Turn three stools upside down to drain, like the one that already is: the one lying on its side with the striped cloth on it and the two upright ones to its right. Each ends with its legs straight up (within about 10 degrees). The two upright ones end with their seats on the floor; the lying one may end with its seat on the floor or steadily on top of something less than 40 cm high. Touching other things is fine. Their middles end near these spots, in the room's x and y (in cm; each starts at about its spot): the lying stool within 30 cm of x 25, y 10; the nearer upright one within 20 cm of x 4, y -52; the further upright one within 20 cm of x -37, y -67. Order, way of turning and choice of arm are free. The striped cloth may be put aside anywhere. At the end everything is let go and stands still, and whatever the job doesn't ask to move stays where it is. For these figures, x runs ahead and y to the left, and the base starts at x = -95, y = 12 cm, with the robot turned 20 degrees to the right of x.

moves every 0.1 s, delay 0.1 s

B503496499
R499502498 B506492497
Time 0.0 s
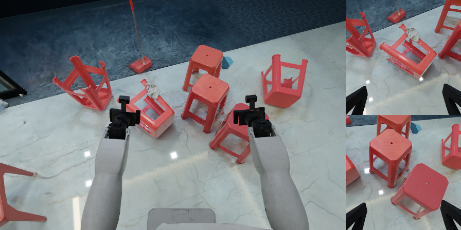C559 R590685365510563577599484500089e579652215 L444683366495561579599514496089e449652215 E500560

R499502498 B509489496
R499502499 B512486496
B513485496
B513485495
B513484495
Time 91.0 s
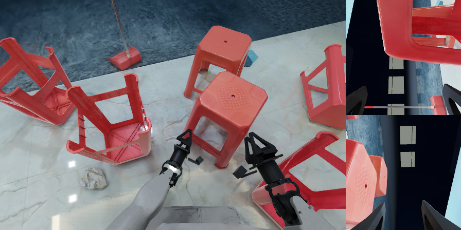C560 R564634307467500594500400500044e614622152 L523683331547501588500600499089e440647197 E500560

L526498504501506500500
L528501502500507500500
L529501501499507500500
L524499502500505500500
L519500501500504500500
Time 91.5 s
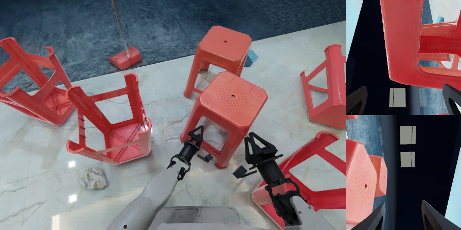C560 R564634307467500594500400500044e614622152 L534680333554499584500600501089e443649203 E500560

L516503499499504500500
L514504498499503500500
L512504498500503500500
L511505497e500501506
L510504498499503500500
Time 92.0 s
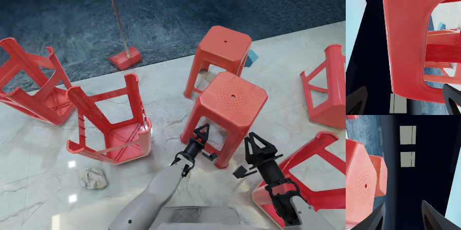C560 R564634307467500594500400500044e614622152 L540679335558499581500600502089e445649207 E500560

L509503499
L507504500499502501500
L505505498
L504506496
L503506496
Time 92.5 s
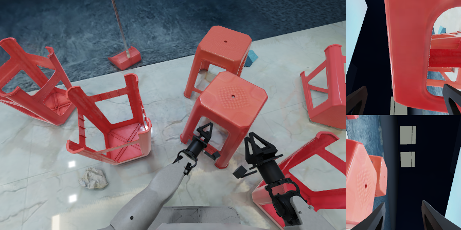C560 R564634307467500594500400500044e614622152 L543678335560499580500600502089e445649210 E500560

L503506496
L503506496
L503506495
L502505496
L501504498
L501503498
L500503499
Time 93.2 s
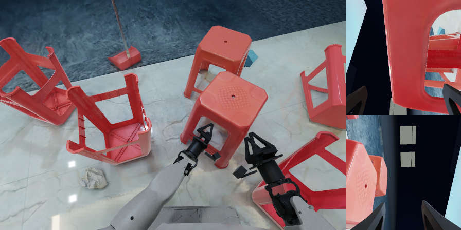C560 R564634307467500594500400500044e614622152 L543679335561499579499600501089e446649210 E500560

L500502499
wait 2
L508501509
L515500519500500499500
L522498529
L525493534
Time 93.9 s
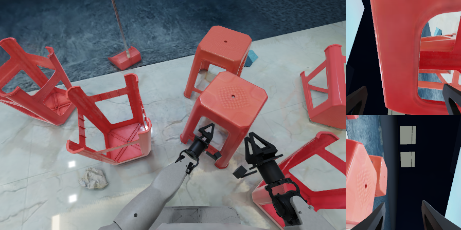C560 R564634307467500594500400500044e614622152 L547682339561501579499600500089e450650213 E500560

L520492527
L517495522
L515498518
L512501517
L510497516
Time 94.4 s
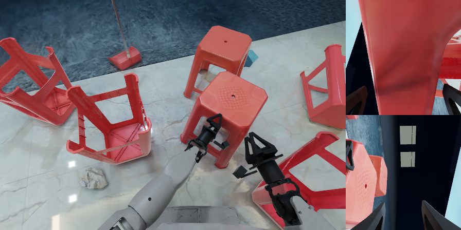C560 R564634307467500594500400500044e614622152 L555681349561500579500600500089e458650223 E500560

L509496513
L508496511
L506497509
L505498508
L505498508
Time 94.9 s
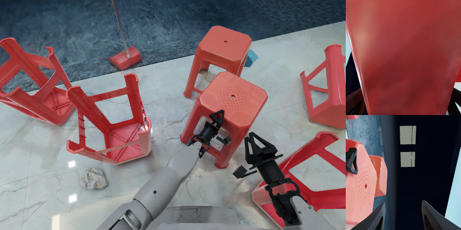C560 R564634307467500594500400500044e614622152 L558680353561500579500600500089e462649227 E500560

L505498509
L505497508
L503497505
L501497503
L500498502
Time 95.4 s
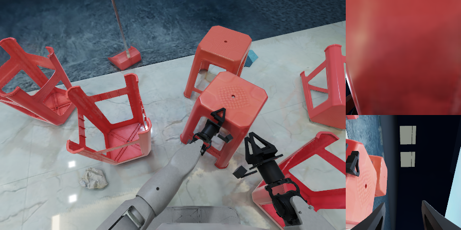C560 R564634307467500594500400500044e614622152 L560680356561500579500600500089e464649229 E500560

hold
hold
L500499501501500500460
L500500501500500500460
L500501500500500500460
L500501500500500500460
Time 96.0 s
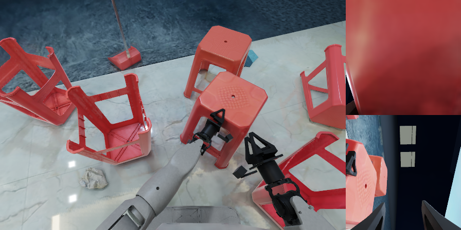C560 R564634307467500594500400500044e614622152 L560680356561499579500600501068e464649230 E500560

L500501500500500500460
L500501500500500500460
R498502498 L499488502498498501490
R496503495 L497474505496497503490
R495504493 L496464506495496504490
